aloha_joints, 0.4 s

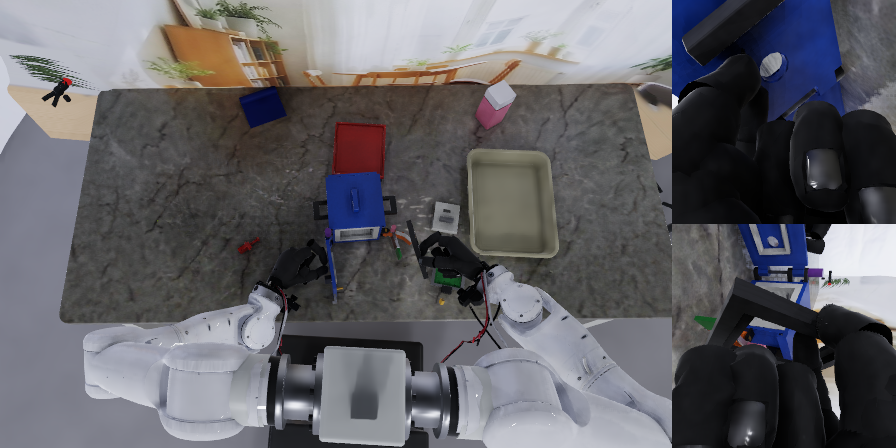R joints -119 -25 75 -116 33 -8 2, 314 -142 181, 8 99 12, -73 -3 68, 9, tips -2 -135 206, 2 -143 192, -25 -123 111, 3 -113 108, 6 -116 93. L joints 76 -36 -9 -98 2 -9 54, 312 73 91, 10 -99 2, 99 10 -10, 0, tips 32 150 187, 32 149 173, -4 137 98, 19 125 96, 23 129 78. Camera -14 32 1277, 34 2 -94, 4 -100 0
[1.327, -0.633, -0.151, -1.704, 0.033, -0.159, 0.946, 0.00, 0.032, 0.150, 0.187, 0.032, 0.149, 0.173, -0.004, 0.137, 0.098, 0.019, 0.125, 0.096, 0.023, 0.129, 0.078, -2.078, -0.434, 1.311, -2.027, 0.583, -0.138, 0.035, 0.09, -0.002, -0.135, 0.206, 0.002, -0.143, 0.192, -0.025, -0.123, 0.111, 0.003, -0.113, 0.108, 0.006, -0.116, 0.093]

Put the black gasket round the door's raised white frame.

[1.327, -0.633, -0.151, -1.704, 0.033, -0.159, 0.946, 0.00, 0.032, 0.150, 0.187, 0.032, 0.149, 0.173, -0.004, 0.137, 0.098, 0.019, 0.125, 0.096, 0.023, 0.129, 0.078, -1.982, -0.582, 1.190, -2.072, 0.713, 0.113, 0.026, 0.00, -0.002, -0.135, 0.207, 0.002, -0.143, 0.192, -0.025, -0.123, 0.111, 0.003, -0.113, 0.108, 0.006, -0.116, 0.093]
